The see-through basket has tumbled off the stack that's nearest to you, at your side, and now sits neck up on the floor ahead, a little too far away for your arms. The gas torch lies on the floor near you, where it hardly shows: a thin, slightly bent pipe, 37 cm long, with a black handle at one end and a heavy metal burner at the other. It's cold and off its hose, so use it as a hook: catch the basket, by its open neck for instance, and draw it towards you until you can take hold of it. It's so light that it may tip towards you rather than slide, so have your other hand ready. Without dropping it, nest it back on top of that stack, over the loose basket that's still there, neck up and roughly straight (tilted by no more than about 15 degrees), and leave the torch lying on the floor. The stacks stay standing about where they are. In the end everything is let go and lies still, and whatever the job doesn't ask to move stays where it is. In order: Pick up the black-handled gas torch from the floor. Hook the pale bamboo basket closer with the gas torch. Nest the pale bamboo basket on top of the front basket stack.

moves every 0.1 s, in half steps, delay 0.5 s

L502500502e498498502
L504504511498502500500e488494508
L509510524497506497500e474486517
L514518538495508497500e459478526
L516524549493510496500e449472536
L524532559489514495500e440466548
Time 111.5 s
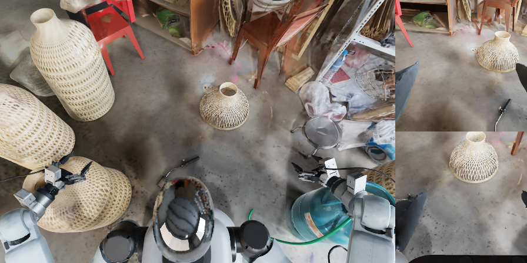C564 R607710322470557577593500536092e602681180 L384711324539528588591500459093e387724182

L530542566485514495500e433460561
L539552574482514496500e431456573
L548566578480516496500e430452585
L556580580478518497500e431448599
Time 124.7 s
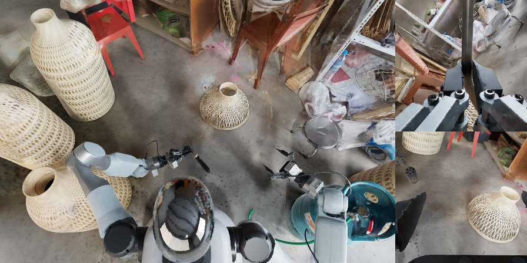C564 R575735335432526569560464572092e609728196 L496782358593502536520581444010e389700316

R392532487532454474500e513532581
R407532484530458476500e512522576
R422532481526460475500e511516570
R436530482524464477500e508510565
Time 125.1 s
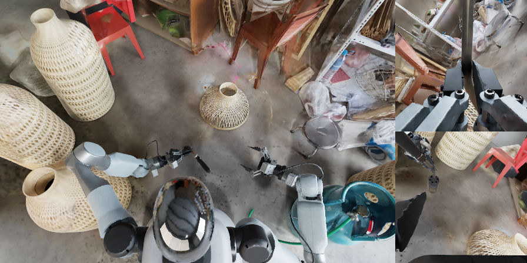C564 R548742336415524547525440576092e612741212 L496782358593502536520581444010e389700316

R450526485521470480500e508506555
R464524488518476483500e505502542
R475518490513482487500e504500529
R487510493508490492500e502500519
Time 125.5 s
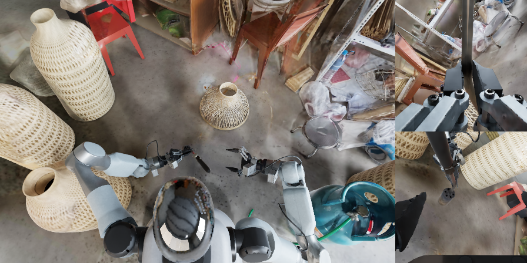C564 R530750333409533526490423564092e615746227 L496782358593502536520581444010e389700316

R495504497503496497500e501500506
hold
hold
hold
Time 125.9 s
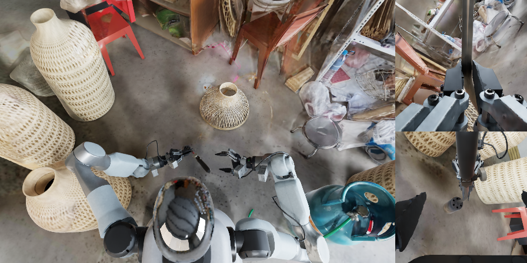C564 R522754331410542515471419550092e616748235 L496782358593502536520581444010e389700316

hold
R472514504500500500460
R447526509500500500460
R433524506500498502461e486520528
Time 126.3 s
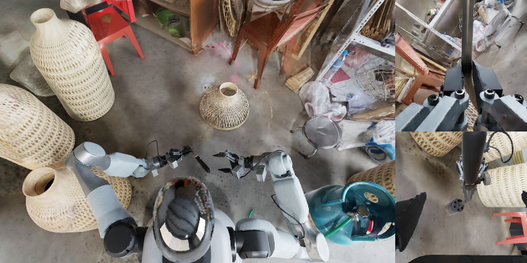C564 R522755330411543514469418549092e615748238 L496782358593502536520581444010e389700316

R456512505500498502480e498506520
R465512502500498502492
R468514507
R466512505
R474508505
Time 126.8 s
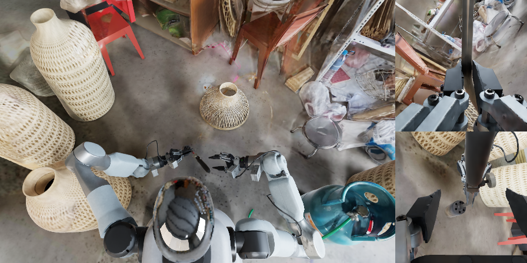C564 R514759332411543514468419549054e614751240 L496782358593502536520581444010e389700316

R479506504
R483506504
R485504503
R487504503
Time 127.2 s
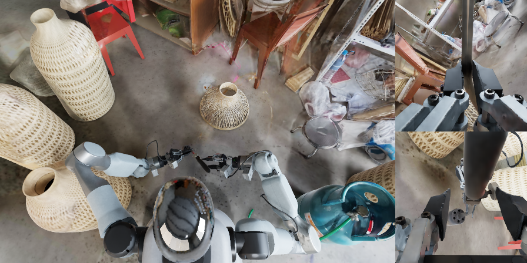C564 R508762333411543513468419548046e612754243 L496782358593502536520581444010e389700316

R489502504
R489502504
R489504504
R491502502
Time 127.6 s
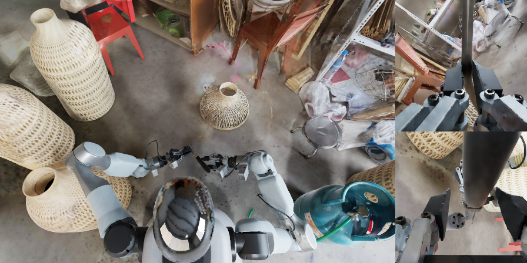C564 R504764333411543513468419548046e609756245 L496782358593502536520581444010e389700316

R497500503e503496503
hold
hold
hold
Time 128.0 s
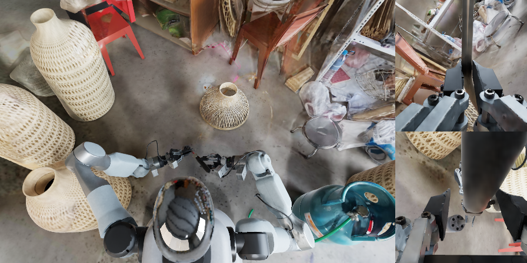C564 R502764333411543513468418548046e609757246 L496782358593502536520581444010e389700316

hold
R500500502500500500460
R500500500500500500460
R500500500500500500463
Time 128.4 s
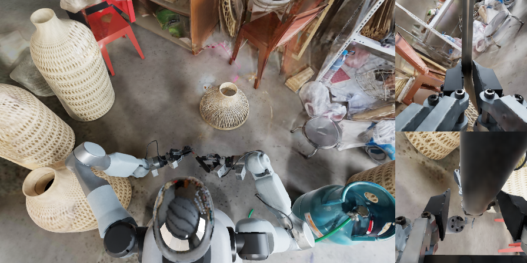C564 R502764334411543513468418548046e609757246 L496782358593502536520581444010e389700316

R500500500500500500475
R500500500500500500475
R500500500500500500475
hold
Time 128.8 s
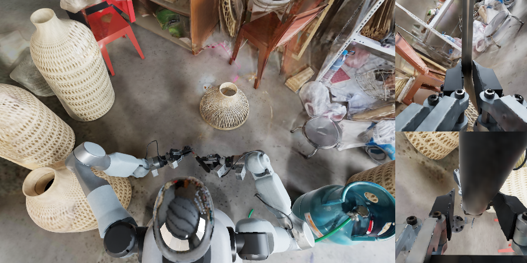C564 R502764334410543513468418548032e609757246 L496782358593502536520581444010e389700316

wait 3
L500500500500500500533
L500500500500500500533
L500502500500500500528
R498494500 L498506498498500502511
R498494500 L498506498
R498496500 L498504498
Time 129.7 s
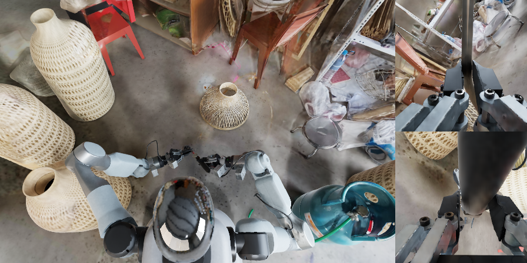C564 R502764334410543513468418548026e609757246 L496782358593502536520581444013e389700316

R498496500
R498496500
hold
hold
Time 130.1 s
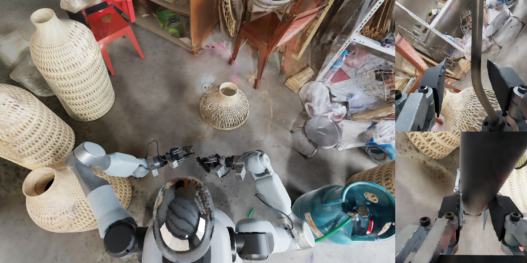C564 R502765334411543513468419549026e609757246 L496782359593502537521580444041e389700316

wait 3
R525500516
R550500534
R558506542
R548504552498508498490
R540500562498512498490
R538498568498514498490
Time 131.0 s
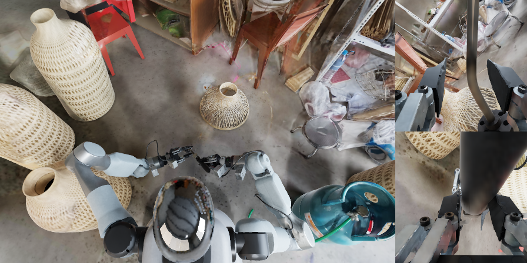C564 R502764334410542513469418548026e609757246 L496782359593502536520580444041e389699316

R530498570498516500490
R523498573496516499490
R518496576498518500490e493502539
R513498552498512498490
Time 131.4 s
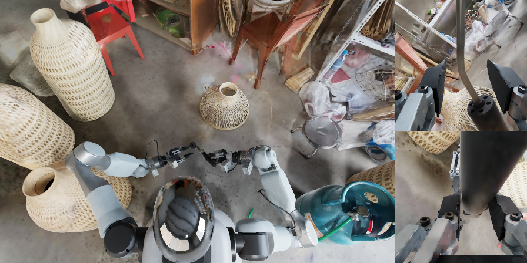C564 R511764342411542515470418549026e611755249 L496782359593502536520580444041e389699316

R512498550498512500490
R513496562498514500490
R518494578498518500490
R511496552498512500490
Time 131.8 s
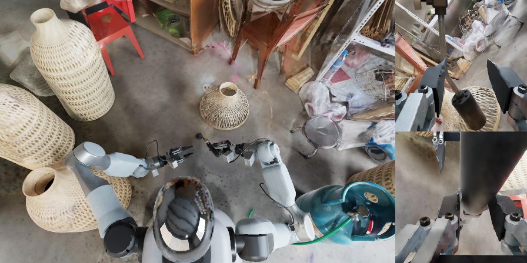C564 R516763356413543524475419553026e610755255 L496782359593502536520580444041e389699316

R511496552498512500490
R514496565498516500490
R520492578498518500490
R512496550498512500490
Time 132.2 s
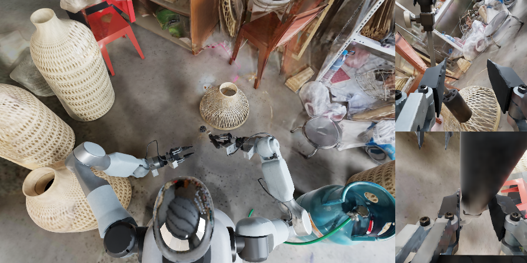C564 R519761369416543533481420556026e608756261 L496782359593502536520580444041e389699316

R512496550498512500490
R515498563498516498490
R518492578498518498490
R511494552498512500490
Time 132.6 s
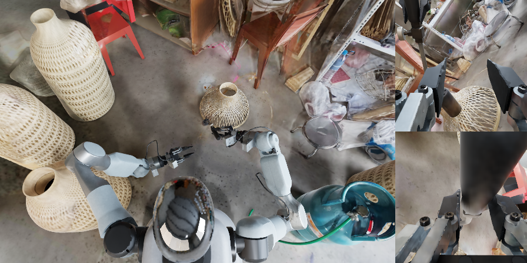C564 R521760381420543541487420559026e605757268 L496782359593502536520580444041e389699316

R511494552498512500490
R517498563498516500490
R518492576498518500490
R512496550498512500490
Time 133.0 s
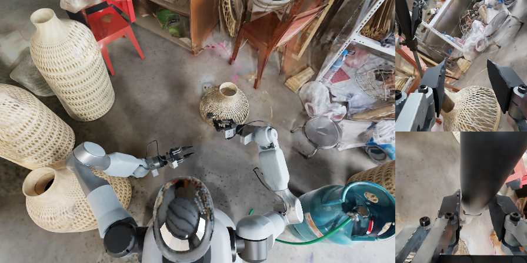C564 R523759393425544548492421561026e602757274 L496782359593502536520580444041e389699316

R511494552498512500490
R516496565498516500490
R520492578498518500490
R514496550498512500490
